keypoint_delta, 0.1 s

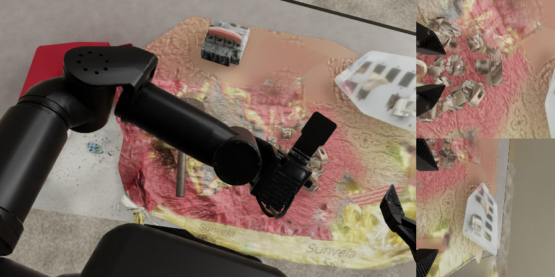R 403 672 85, 12 57 81, 99 -1 -14, 103. L 197 807 158, 28 91 29, 79 -5 -61, 44. Camera 859, 0 97 26, 100 0 0

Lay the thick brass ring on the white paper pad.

L495507500493501505507500494
